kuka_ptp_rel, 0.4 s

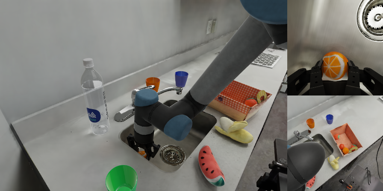R joints -181 -49 112 -157 -89 71, 574 127 -102, 6 3 -100, -95 -30 -7, 41. Camera 250 454 457, 59 -62 -51, -73 -68 -1

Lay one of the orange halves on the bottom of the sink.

PTP_REL {A1 0.07, A2 0.63, A3 -0.42, A4 -0.01, A5 -0.15, A6 0.04}
GRIP(66.2)
